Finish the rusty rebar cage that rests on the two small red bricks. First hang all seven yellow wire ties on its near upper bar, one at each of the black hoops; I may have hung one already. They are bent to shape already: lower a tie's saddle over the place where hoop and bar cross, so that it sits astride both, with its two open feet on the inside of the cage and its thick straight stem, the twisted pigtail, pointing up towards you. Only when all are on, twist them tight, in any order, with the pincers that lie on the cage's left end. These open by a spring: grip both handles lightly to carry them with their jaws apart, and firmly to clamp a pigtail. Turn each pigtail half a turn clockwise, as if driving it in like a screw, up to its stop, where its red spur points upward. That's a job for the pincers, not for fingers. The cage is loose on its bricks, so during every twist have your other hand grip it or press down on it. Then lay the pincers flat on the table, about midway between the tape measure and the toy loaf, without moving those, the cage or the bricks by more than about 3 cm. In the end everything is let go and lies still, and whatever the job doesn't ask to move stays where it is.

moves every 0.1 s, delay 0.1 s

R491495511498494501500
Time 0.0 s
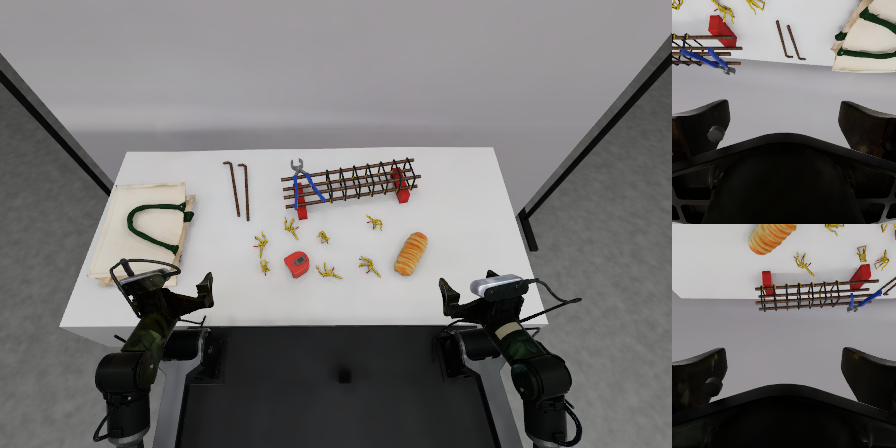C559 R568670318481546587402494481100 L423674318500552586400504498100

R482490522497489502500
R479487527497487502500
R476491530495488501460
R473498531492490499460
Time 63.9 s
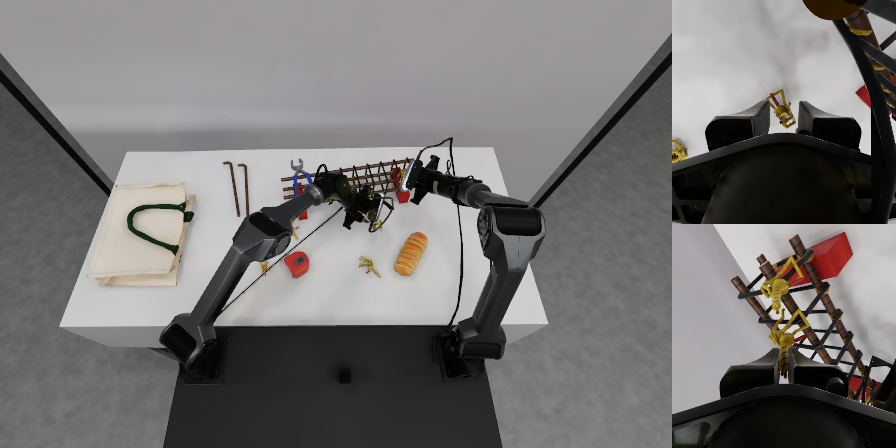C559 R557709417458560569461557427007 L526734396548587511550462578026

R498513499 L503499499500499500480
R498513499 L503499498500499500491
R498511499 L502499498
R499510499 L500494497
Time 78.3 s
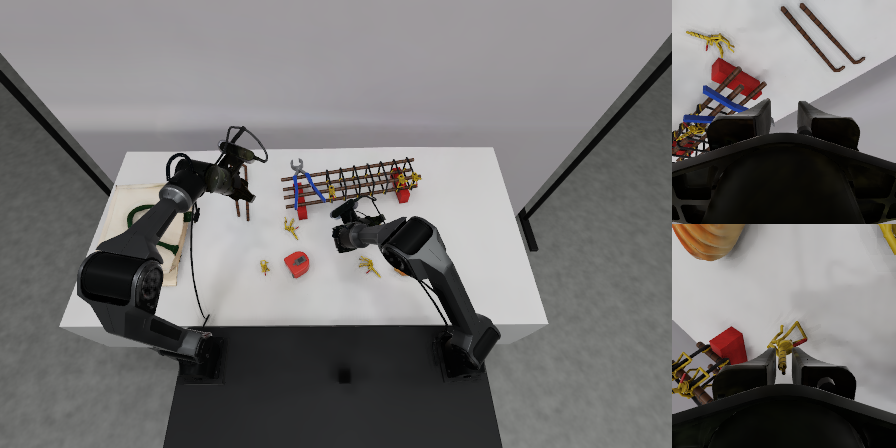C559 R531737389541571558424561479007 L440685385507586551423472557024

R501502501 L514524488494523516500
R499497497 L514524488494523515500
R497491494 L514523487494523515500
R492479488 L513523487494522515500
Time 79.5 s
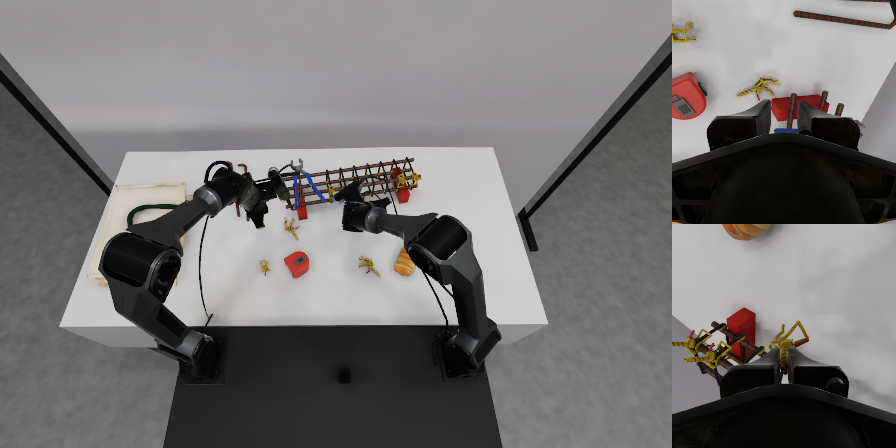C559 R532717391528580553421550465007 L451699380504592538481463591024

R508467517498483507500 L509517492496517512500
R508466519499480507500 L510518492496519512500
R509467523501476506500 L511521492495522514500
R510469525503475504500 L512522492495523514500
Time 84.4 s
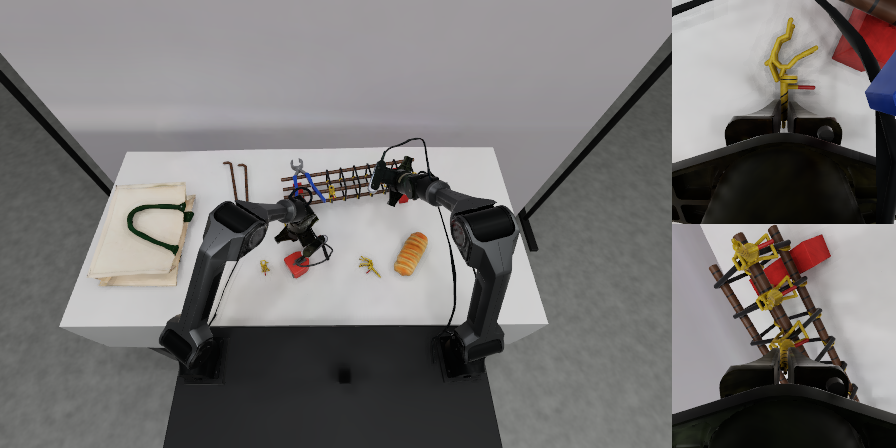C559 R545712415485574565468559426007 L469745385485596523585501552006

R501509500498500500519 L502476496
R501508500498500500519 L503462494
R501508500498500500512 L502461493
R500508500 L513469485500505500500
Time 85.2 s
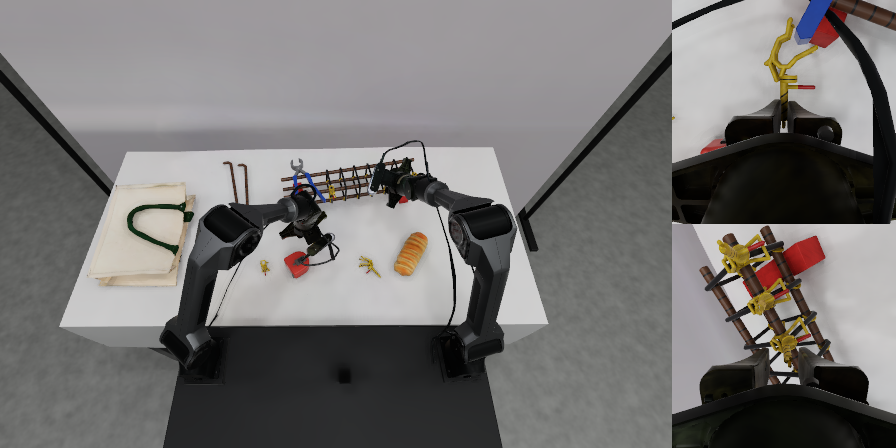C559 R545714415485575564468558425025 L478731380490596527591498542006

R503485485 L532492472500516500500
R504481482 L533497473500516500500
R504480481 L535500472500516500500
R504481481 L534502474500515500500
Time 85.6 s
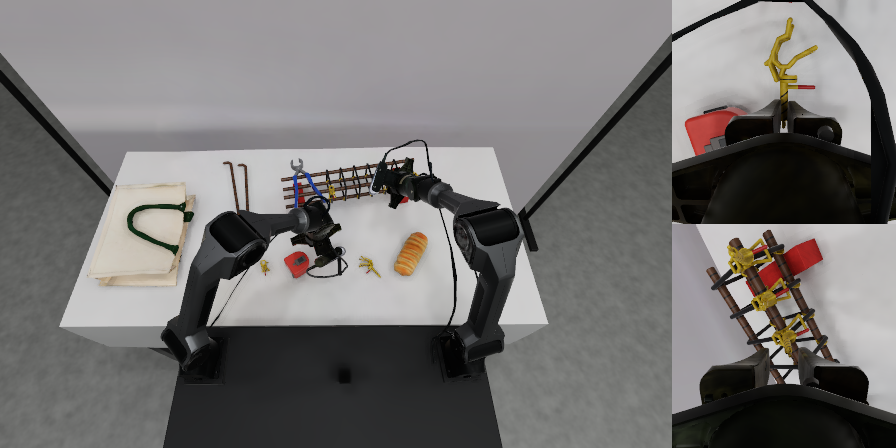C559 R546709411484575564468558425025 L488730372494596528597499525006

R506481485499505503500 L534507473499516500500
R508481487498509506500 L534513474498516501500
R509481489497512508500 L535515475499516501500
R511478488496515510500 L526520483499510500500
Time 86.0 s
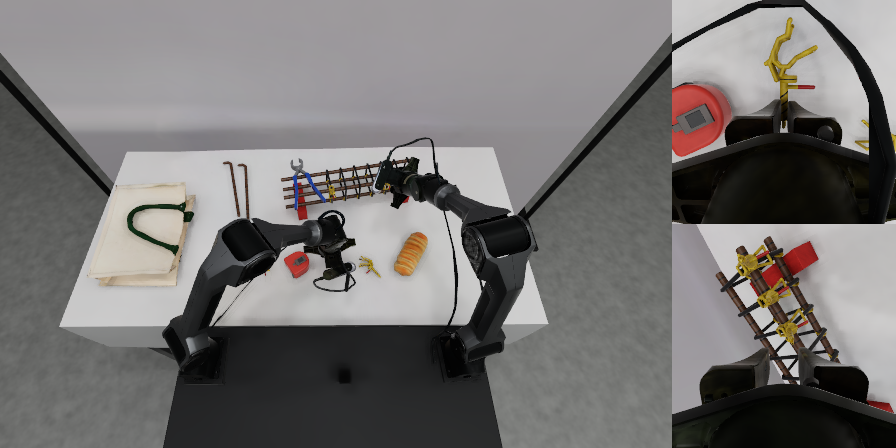C559 R547704407485575564459555427025 L498735365497596528600500509006

R513475487495517512500 L516526491500505500500
R516471486496519514500 L508524497
R517469487496520515500 L504519499
R516468487497521515500 L504508501
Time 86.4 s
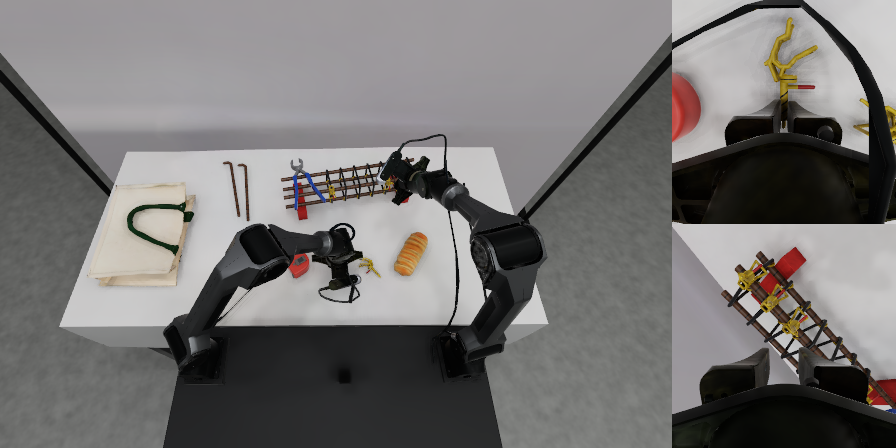C559 R550696403487577563440544434025 L501743362497596526600501505007

R515469486497521516500 L504501501
R515470485497521516500 L503498500500501499518
R516470485497521515500 L503497500500501499518
R515470485497521516500 L503497500500501499512
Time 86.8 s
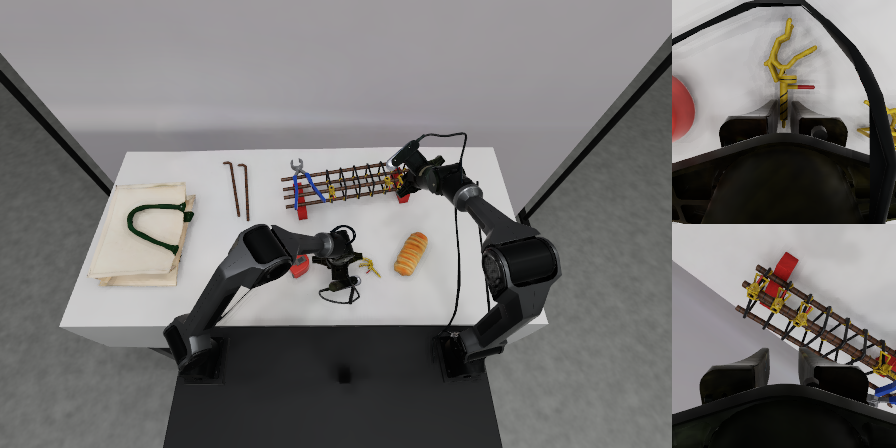C559 R554688399489577563420531448025 L502744362498596527600501504022

R515470484497521516500 L503497500
R515470483498521515500 L502487498
R515471483498521516500 L502476496
R515471482498521516500 L501468494
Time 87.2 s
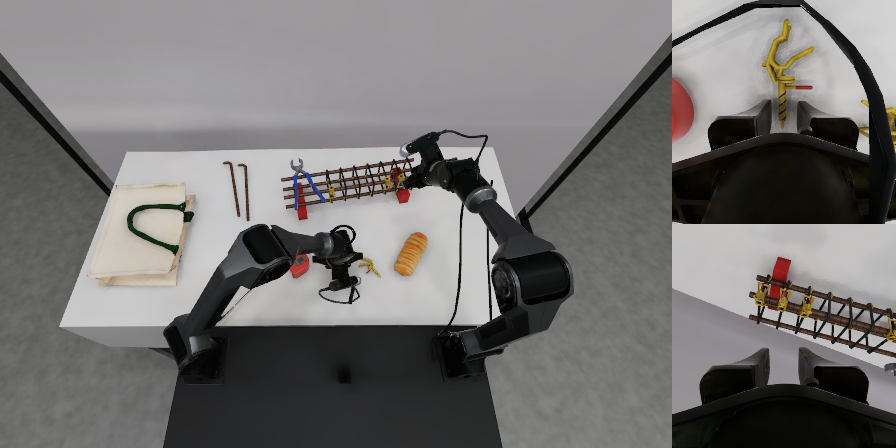C559 R557679394490577563407514467025 L503742363500596528600499503023

R515472482498521516500 L500465491
R511480487498515511500 L498477491
R507488492499509506500 L497488493
R504494496500504502500 L497496495
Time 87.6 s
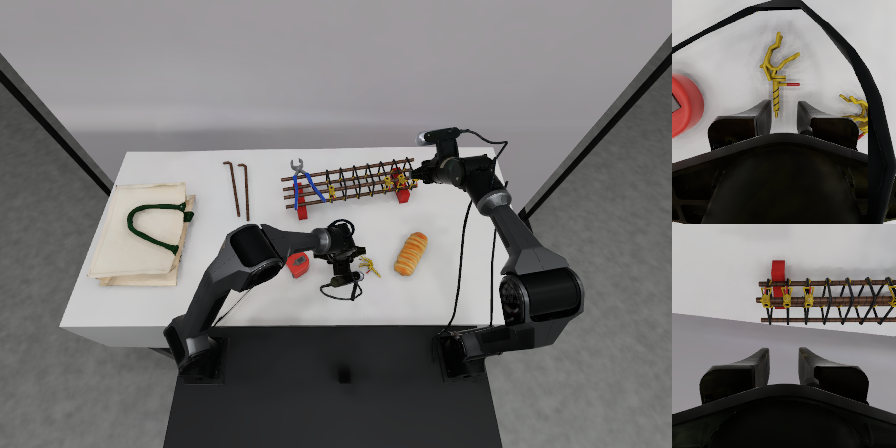C559 R560673391491578562401502484025 L503734362501596528600498503023

R504496497 L497498496
R503496497 L497498496
R503496497 L498498496
R503497498 L498498496
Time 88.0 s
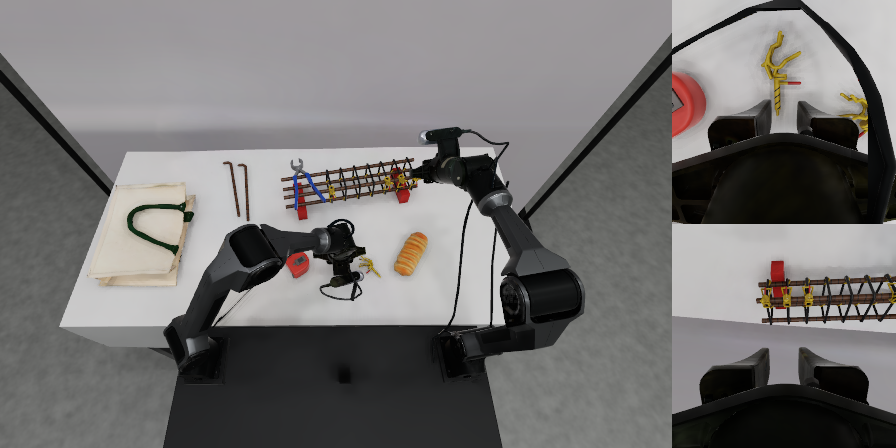C559 R560672391491577563401501485025 L503733361500596528600499503023

R503499498 L498499497
R502500499 L499500498
L499501499
L498502499
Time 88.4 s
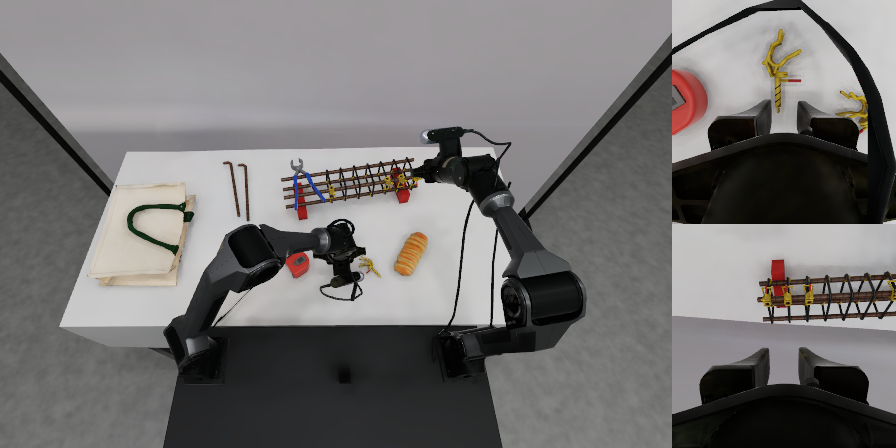C559 R560671390491577563401500486025 L503733361500596527600499504023

L499501499
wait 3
L502500500500492498500
L504500500500484496500
L506500500499478494535
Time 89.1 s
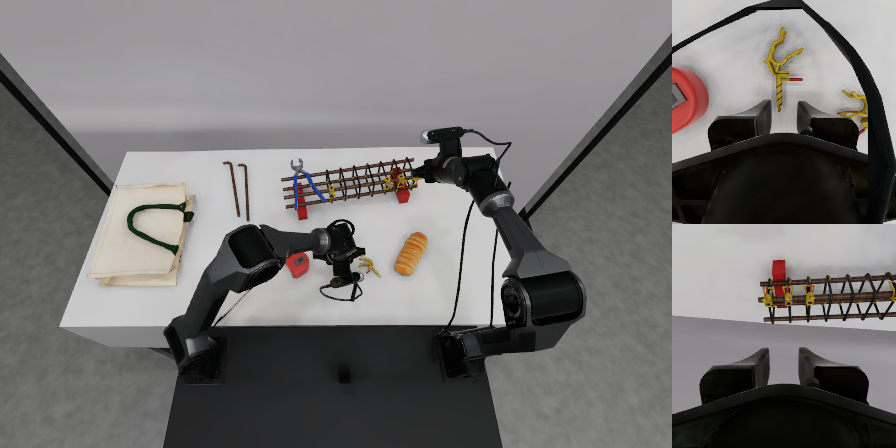C559 R561671390492577563401501486025 L503733360499596527600499509023

L508500501499475493535
L509501502499475493521
L508501502499474493500
L508502502499474493500
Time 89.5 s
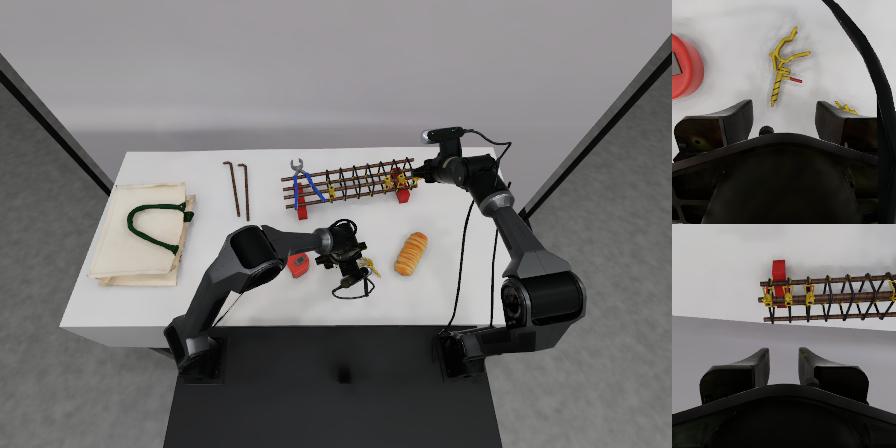C559 R561671390492577563401501486025 L504732360498596527593492535057

L508501502499474493500
L509501501500475493500
L509501501500475494500
L509502501499474494500
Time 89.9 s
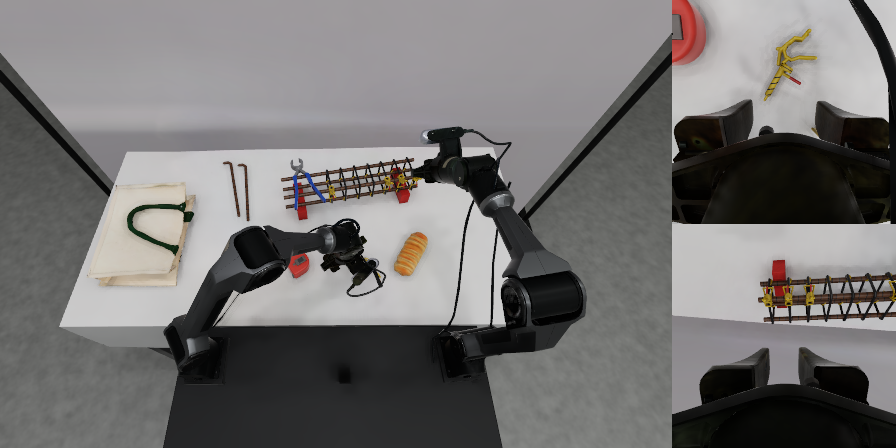C559 R561671390492577563401501486025 L506732359497597526580487558057

L509502502499474493500
L509501502499474493500
L509501502499474493500
L509501502500474493500
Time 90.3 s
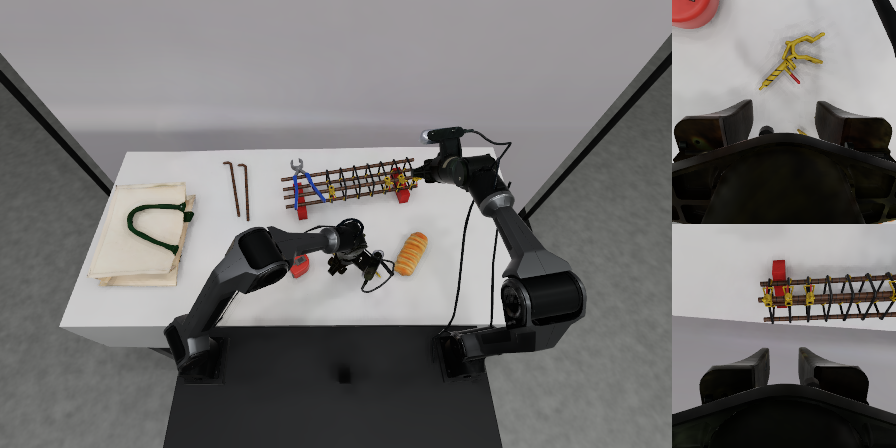C559 R561671390492577563401501486025 L508733359496597525560483578057

L509501502500474493500
L509501502500475493500
L509501502499475493500
L509501502499474493500
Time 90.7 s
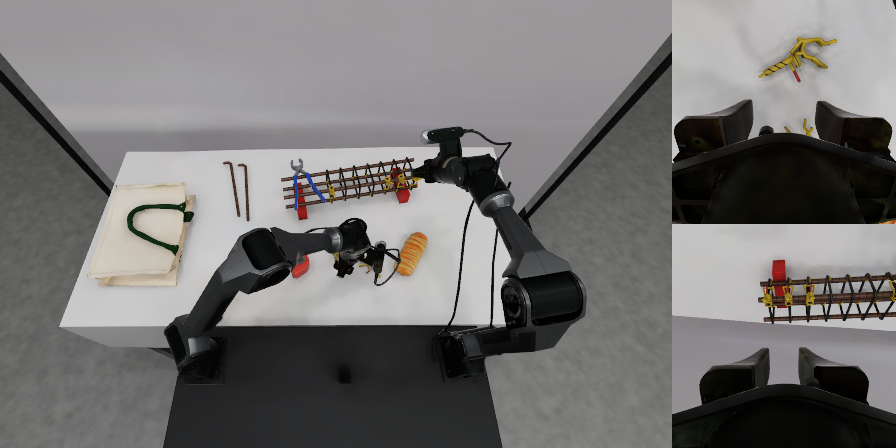C559 R561671390492577563401501486025 L510733359496597524536479591057

L509501502499474494500
L509501502499474494500
L509501501500474493500
L509501501500474493500
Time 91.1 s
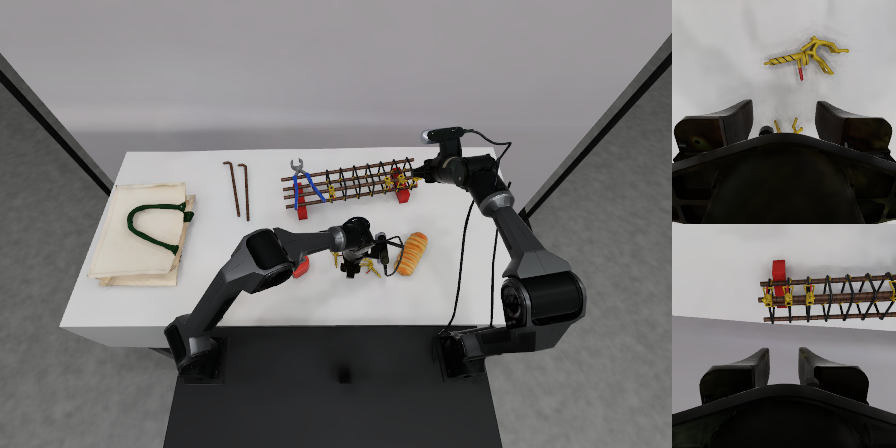C559 R561671390492577563401501486025 L512733359495597522509478597057

L510501502500474493500
L510501502499474493500
L509501502499474493500
L509501502500474494500
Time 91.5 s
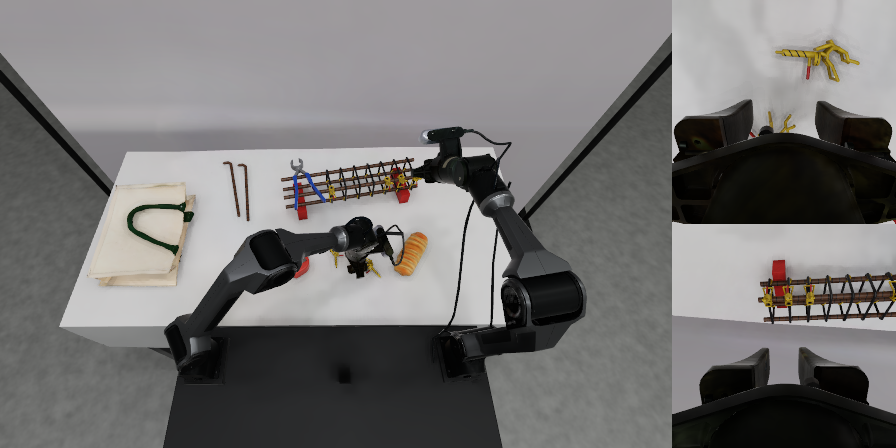C559 R561671390492577563401501486025 L514733358495598521481479596057

L509501502500474494500
L509500502500474494500
L509500502500474493500
L509500502500474493500
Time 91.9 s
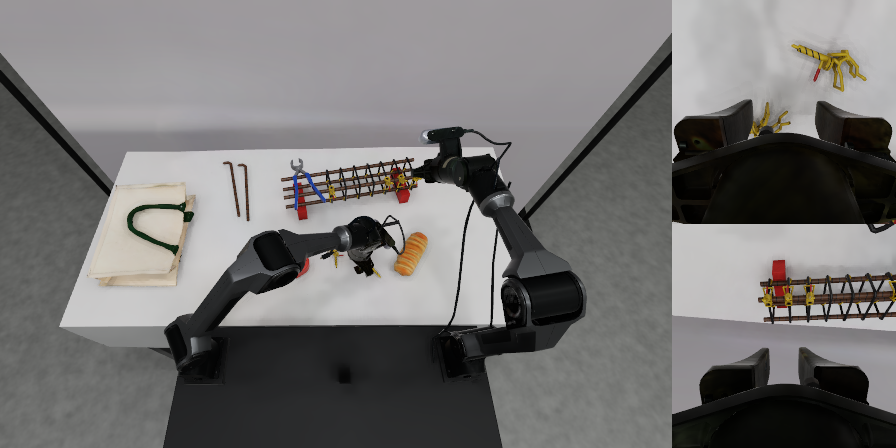C559 R561671390492577563401501486025 L517733358494598520454480587057

L510501502499474493500
L510501502499475494500
L509501502499475494500
L509501502500474494500
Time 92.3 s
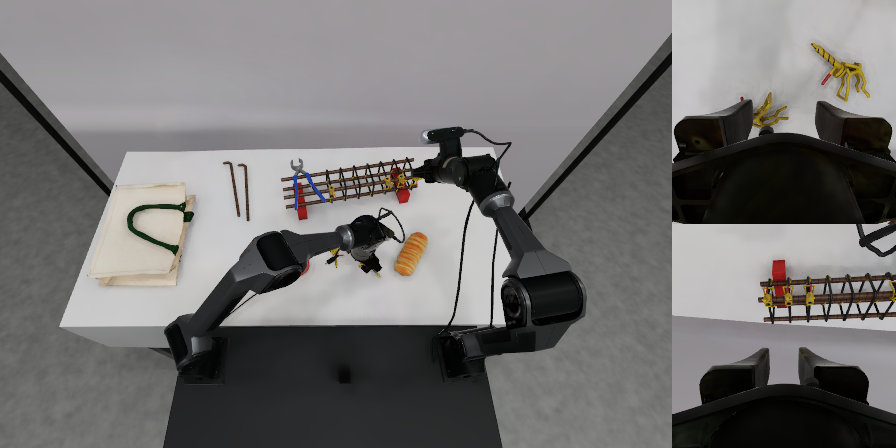C559 R561671390492577563401501486025 L519733358494598518432483571057

L509501502500474494500
L509500502500474494500
L509500502500474494500
L509500502500474494500
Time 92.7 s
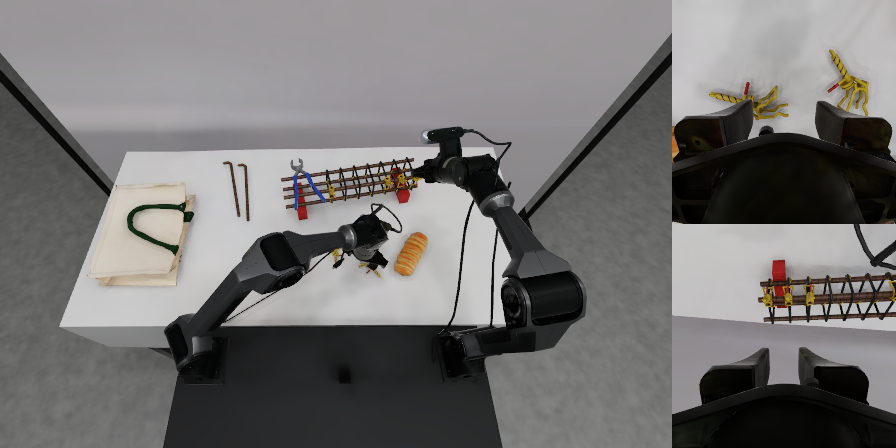C559 R561671390492577563401501486025 L521733359495598516414487550057

L509501502500474494500
L509501502499474494500
L509501502499474494500
L509501502500474494500
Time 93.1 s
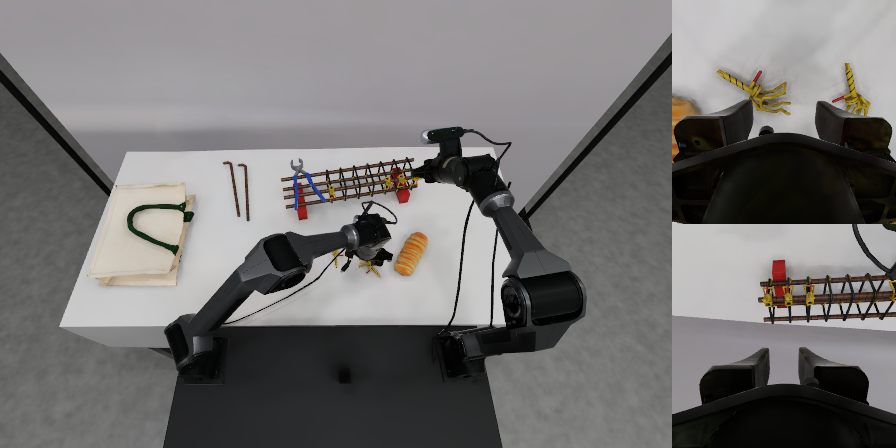C559 R561671390492577563401501486025 L524733359495599515403492524057

L508501502500474494500
L508500502500474494500
L509500502500474495500
L507500502500482496500
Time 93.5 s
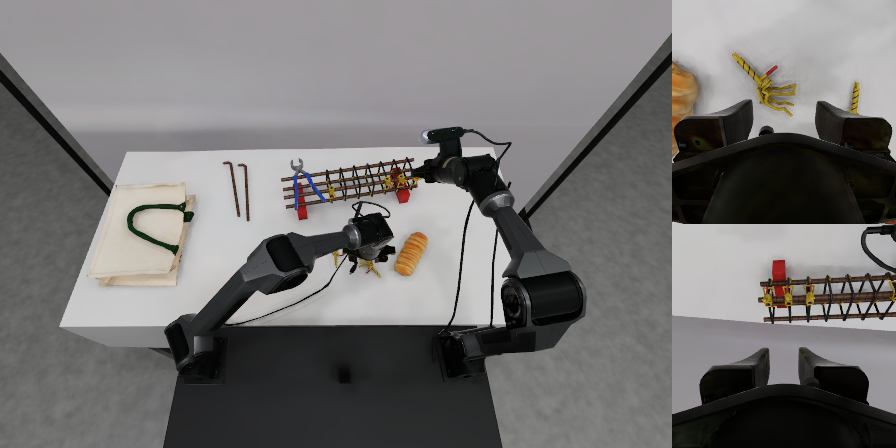C559 R561671390492577563401501486025 L526733359496599514400497497057

L505501502500490498500
L503501502500496499500
L503501502
L503501503
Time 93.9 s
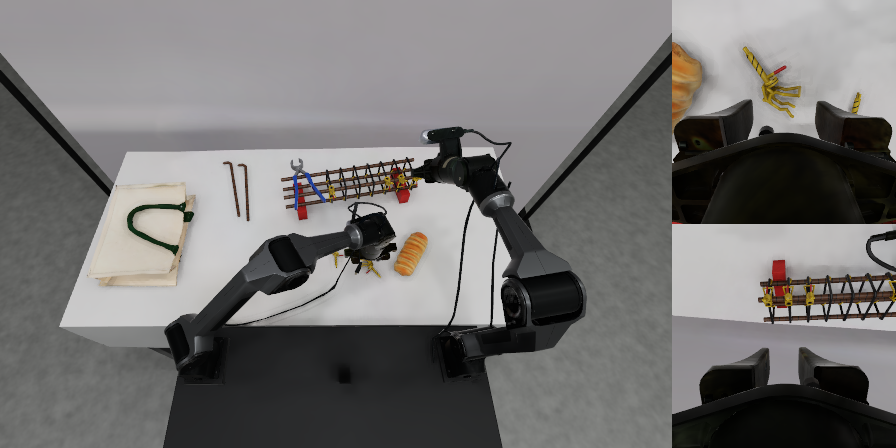C559 R561671390492577563401501486025 L526733359496599513401497489057

L503501503
L502501502
hold
hold
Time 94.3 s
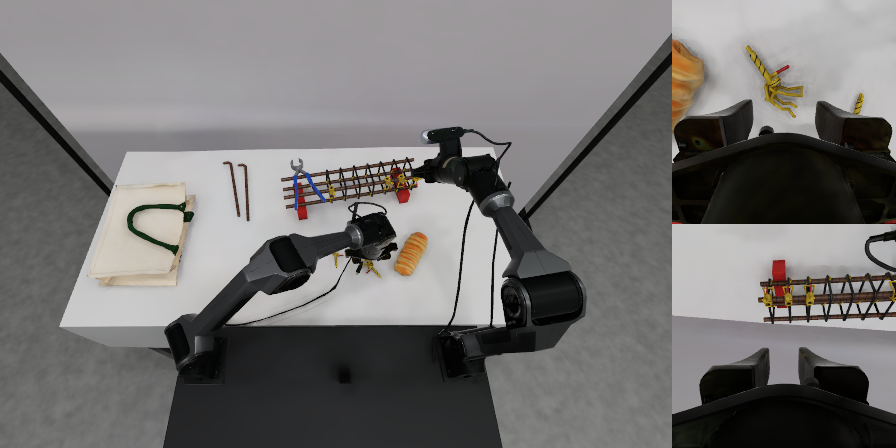C559 R561671390492577563401501486025 L527733359496599514401498488057

hold
L501515503
L501530504500499499500
L501527504
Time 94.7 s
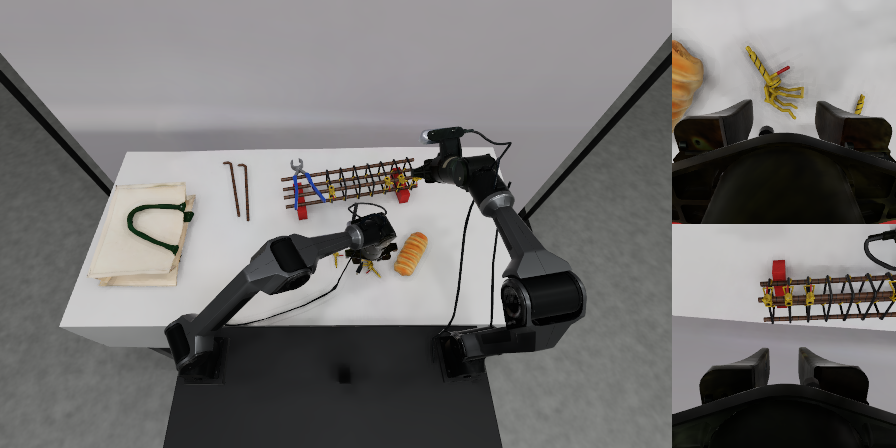C559 R561671390492577563401501486025 L527735359496599513401497488057

L501522504
L499516504
L499513504
L498511503
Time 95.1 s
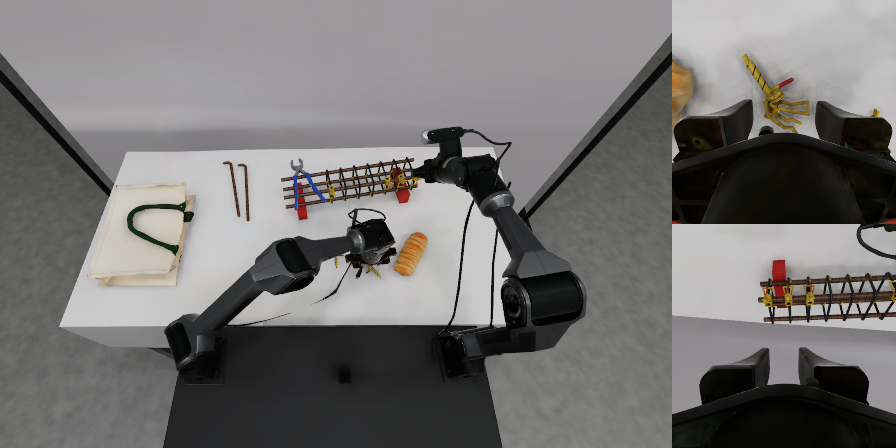C559 R561671390492577563401501486025 L527742360496599513401498487057

L498508502
L498505502
L498503502500500500479
L498503502500500500479
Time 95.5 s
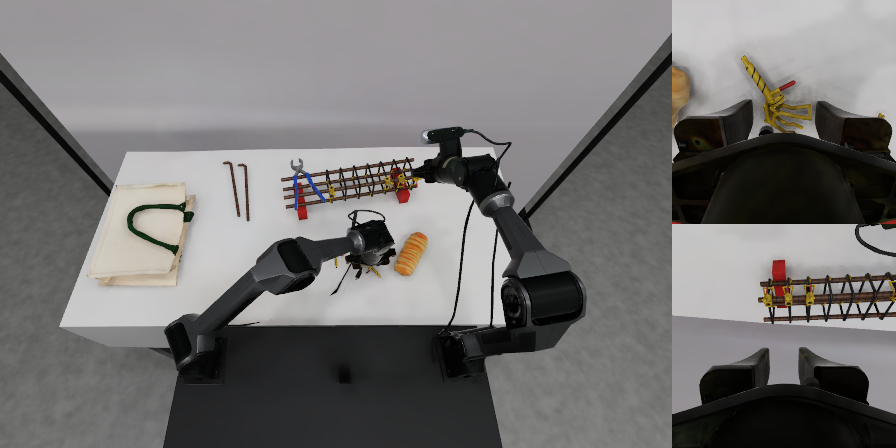C559 R561671390492577563401501486025 L528743360497599513401498487048

L497503502500500500488
L498503502500500500493
L498503501500500500493
L498502501500500500493
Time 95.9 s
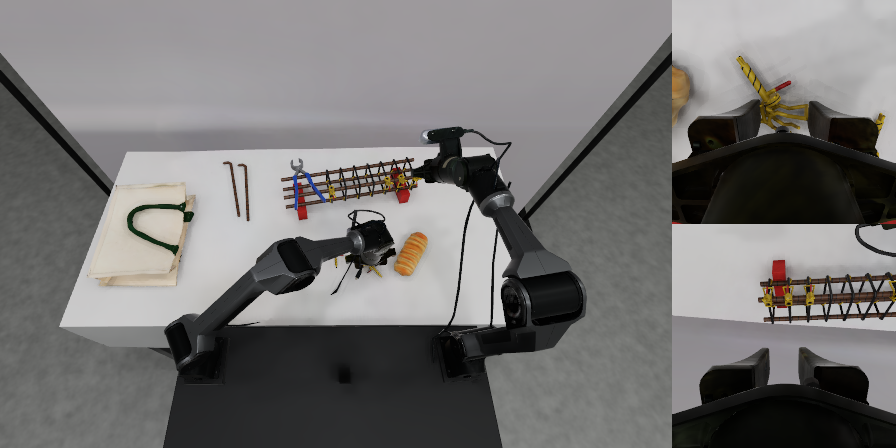C559 R561671390492577563401501486025 L528743360497599513401499487043

L498502501
L498502501
L498496500
L498490499
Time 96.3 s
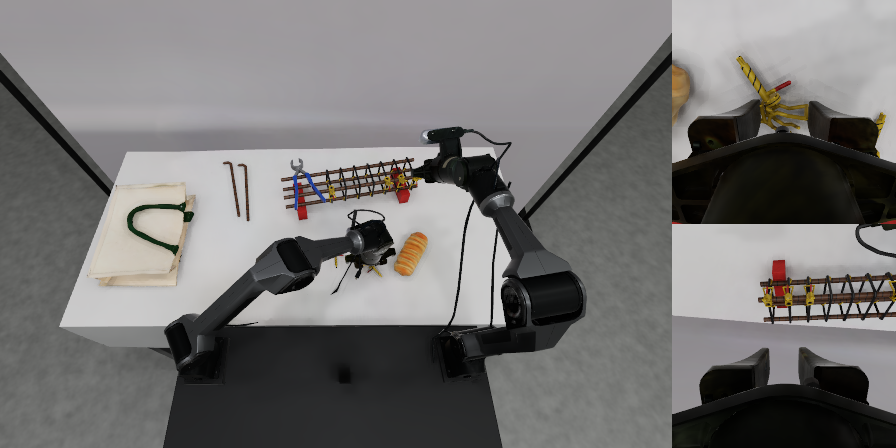C559 R561671390492577563401501486025 L527743360497599513401499487043

L498476497
L499462495
L501461495
R494504498504497498500 L492460501497499496490
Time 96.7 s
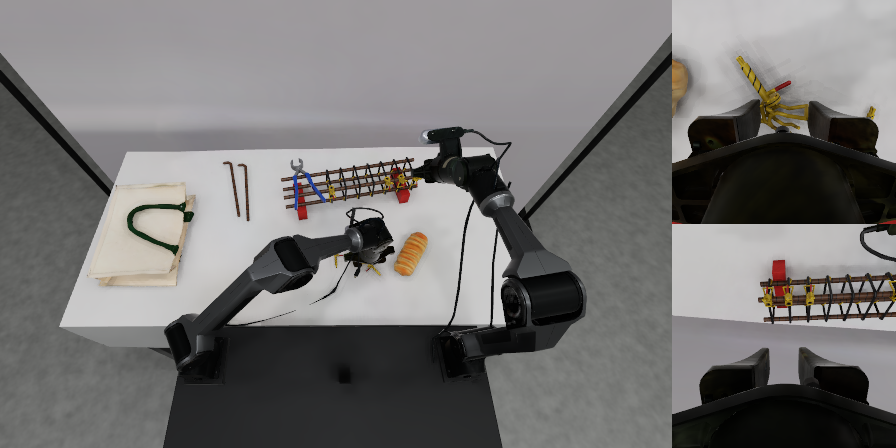C559 R561671390492577563401501486025 L526738360496599513401498486043

R487506497508494496500 L483463507494497493490
R483507498512493495500 L476464511492496491490
R480505499515491495500 L474463515493495489490
R479504499516490496500 L477462516494495486490
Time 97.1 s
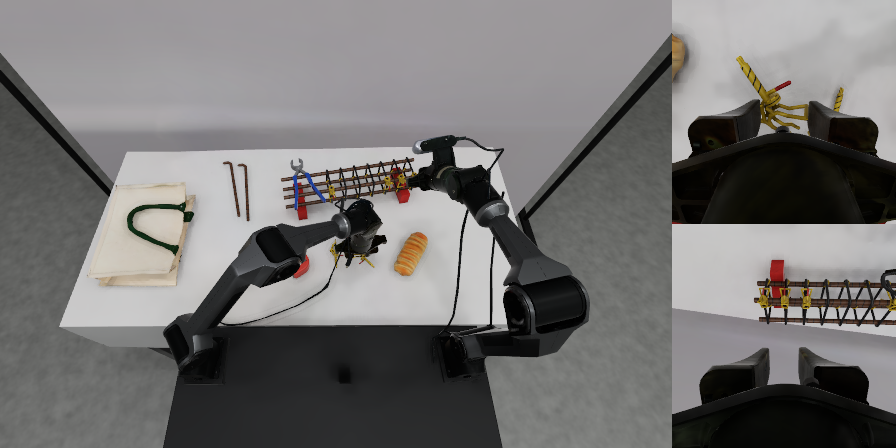C559 R558675388491574567402506481025 L519730363501600506402502481043

R480502499515490497500 L482464513495495486490
R477502499516489499500 L484463514496495484490
R475504498517487500500 L485462516497495482490
R478502498514489501500 L490467513499496485490
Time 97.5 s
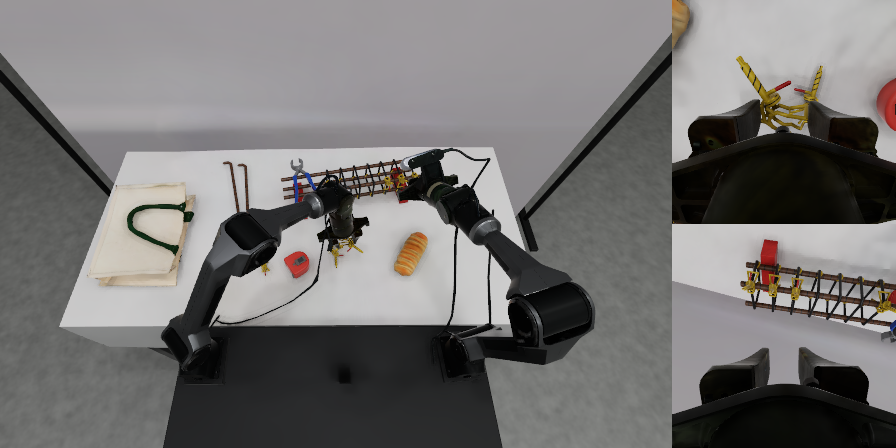C559 R551679387485562577406514470025 L508720369517599499405516472043

R475503497514487501500 L492465516501495483490
R471505496516485502500 L492463519502495481490
R466508494517482504500 L496460522503495477490
R465510493517480504500 L498458526505494476490
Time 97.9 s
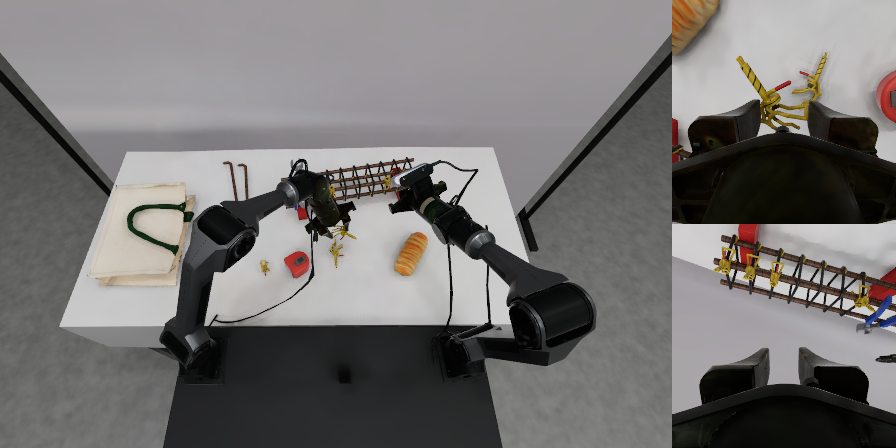C559 R543682385471549582411519457025 L503712375535594500413532464043

R464513493514480508500 L505458528507495476490
R463514492511479509500 L511459527509496477490
R473509495507486508500 L512468518507498483490
R480507496504489508500 L516472515507499486490
